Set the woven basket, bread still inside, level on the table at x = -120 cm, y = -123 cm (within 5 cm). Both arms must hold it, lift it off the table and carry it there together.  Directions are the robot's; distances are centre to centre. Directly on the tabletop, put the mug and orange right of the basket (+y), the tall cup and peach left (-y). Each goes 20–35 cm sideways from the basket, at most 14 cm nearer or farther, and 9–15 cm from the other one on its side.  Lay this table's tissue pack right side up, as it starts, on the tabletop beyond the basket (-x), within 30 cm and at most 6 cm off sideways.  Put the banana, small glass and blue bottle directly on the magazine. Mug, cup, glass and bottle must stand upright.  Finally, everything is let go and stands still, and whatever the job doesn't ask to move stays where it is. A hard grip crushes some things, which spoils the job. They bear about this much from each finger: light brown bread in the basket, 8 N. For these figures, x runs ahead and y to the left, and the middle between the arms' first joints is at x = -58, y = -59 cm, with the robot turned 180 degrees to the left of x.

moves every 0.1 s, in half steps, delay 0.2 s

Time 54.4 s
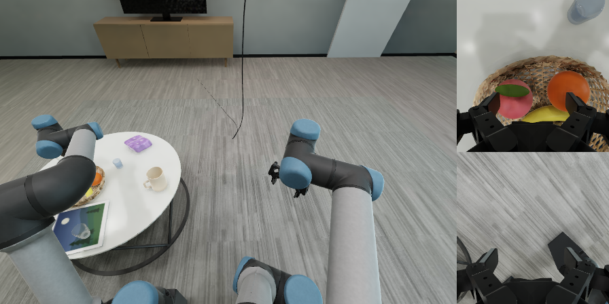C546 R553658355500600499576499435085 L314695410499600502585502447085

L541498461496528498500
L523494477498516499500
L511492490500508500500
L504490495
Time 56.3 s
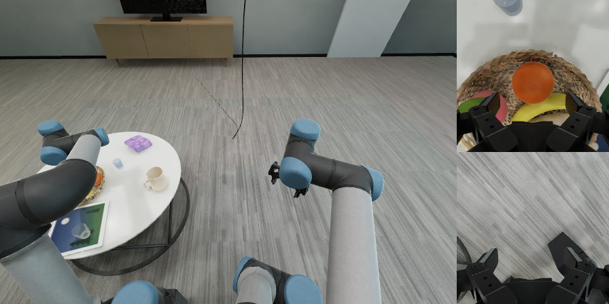C546 R553658355500600499576499435085 L322696403500600501560500420085

L502548501498510499500
L500548500
L500550500
L500550500
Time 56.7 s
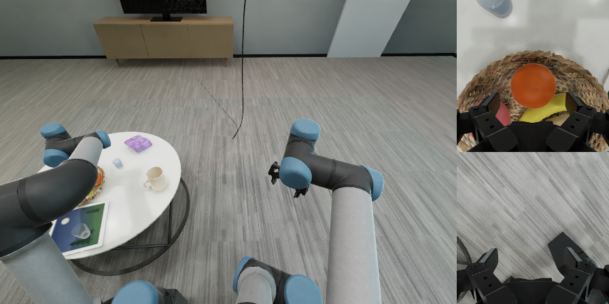C546 R553658355500600499576499435085 L322700404500600501554500416085

L500550500
L501552498
L501552498
L501544498
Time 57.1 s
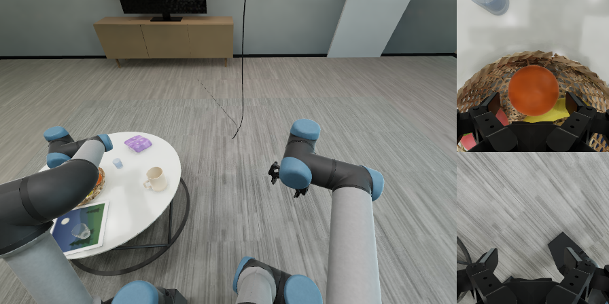C546 R553658355500600499576499435085 L322705404500600500553500415085

L501536498
L501526498
L500520500
L500516500498500499460
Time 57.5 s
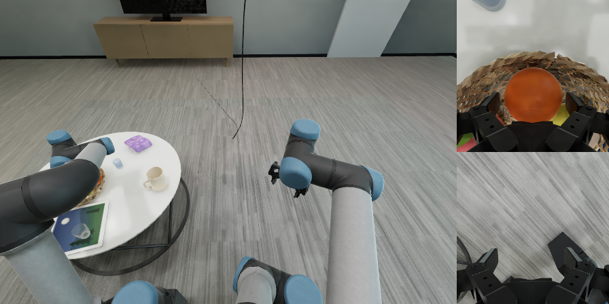C546 R553658355500600499576499435085 L322709404500600500553500415085

L500512500498500499460
L501510498498500499460
L500508500
L500508500500500500460
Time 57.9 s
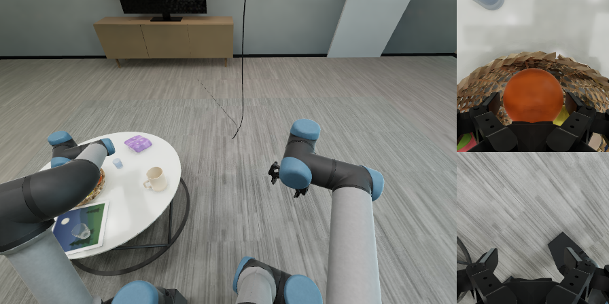C546 R553658355500600499576499435085 L322710404500600500553500415070

L500506500500500500460
L500504500500500500460
L501504498500500500460
L501504498
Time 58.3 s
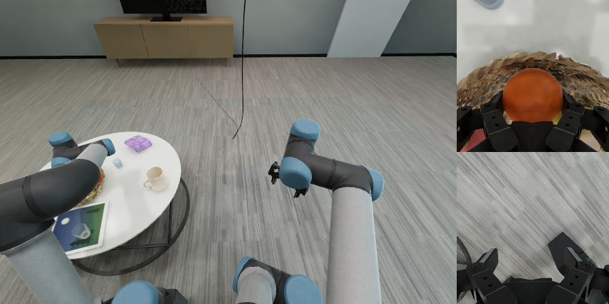C546 R553658355500600499576499435085 L322710404500600500553500415067

L501504498
L501504498
L501504498
L501486498
L501466498
L501434498
L501402498
L500376500
L500362500
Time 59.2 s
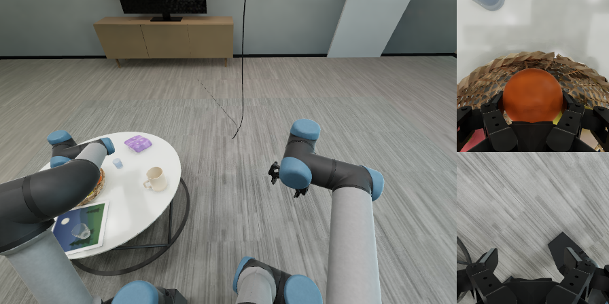C546 R553658355500600499576499435085 L322707404500600500553499415066

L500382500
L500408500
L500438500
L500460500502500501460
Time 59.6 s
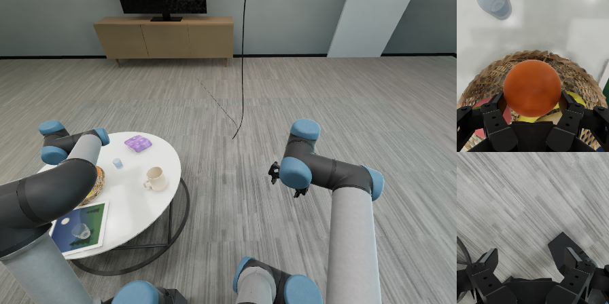C546 R553658355500600499576499435085 L322693404501600499553499415061

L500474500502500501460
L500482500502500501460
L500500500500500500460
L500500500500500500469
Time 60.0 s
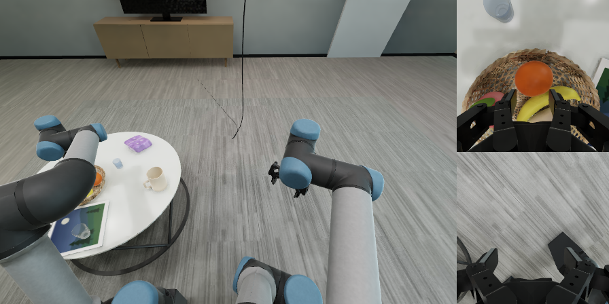C546 R553658355500600499576499435085 L322690404500600500553499415031

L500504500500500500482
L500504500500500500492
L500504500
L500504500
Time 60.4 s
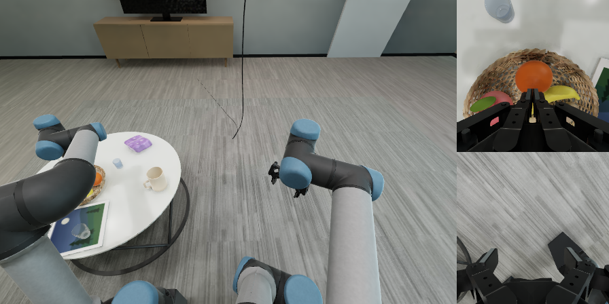C546 R553658355500600499576499435085 L322689403500600500553500415001

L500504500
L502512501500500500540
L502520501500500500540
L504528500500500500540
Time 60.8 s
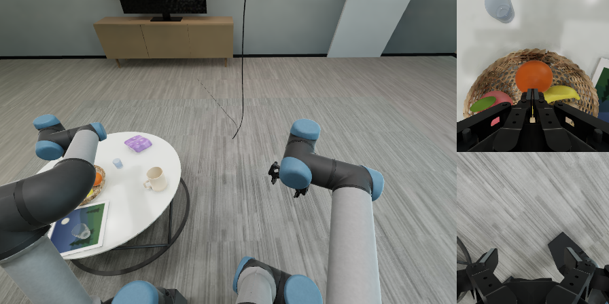C546 R553658355500600499576499435085 L322689404500600500553500415001

L504534500500500500540
L504538500498500499540
L504542500498500499540
L504542500498500499540
